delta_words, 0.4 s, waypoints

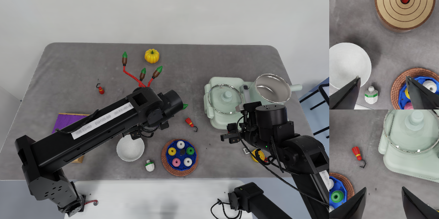R 260 547 224, -11 82 56, 98 0 20, 42. L -36 588 232, -8 97 22, 93 -1 38, 52. Camera 770, 4 89 46, 100 -4 0

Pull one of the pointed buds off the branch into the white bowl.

R right 0 open 1 L right 4 up 62 away 87 tipaway 26 ccw 2 tipleft 12 open 1
